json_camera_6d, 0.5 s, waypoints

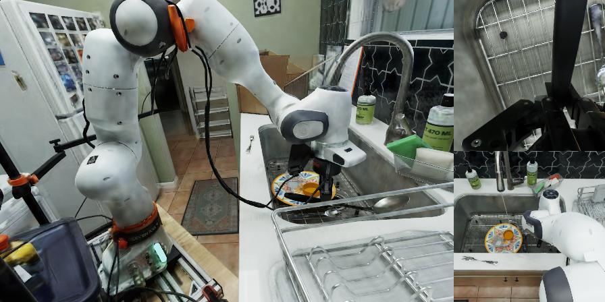R 296 155 679, 13 89 44, 33 -46 82, 17. Camera 659, -14 -89 -43
{"arm": {"position": [0.296, 0.155, 0.679], "rotation": [-0.934, -0.040, 0.354, 0.332, -0.459, 0.824], "gripper": 0.017}}

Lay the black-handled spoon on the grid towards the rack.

{"arm": {"position": [0.308, 0.234, 0.722], "rotation": [-0.926, -0.014, 0.378, 0.343, -0.454, 0.823], "gripper": 0.000}}
